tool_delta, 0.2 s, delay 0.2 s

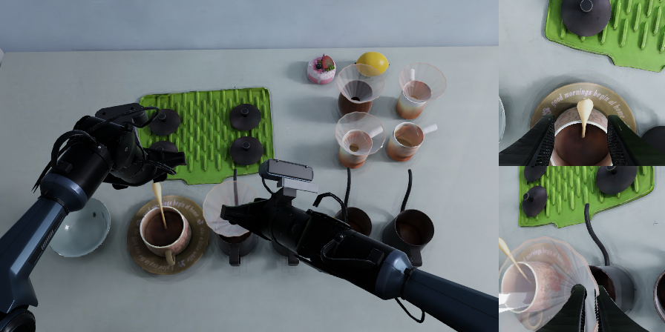R -20 694 260, -39 78 49, 89 45 1, 7. L -218 700 332, -4 97 23, 98 0 18, 40. Camera 862, -4 90 44, 100 4 0

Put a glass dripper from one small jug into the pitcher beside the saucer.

R483518525500500500493 L500500500500500500499
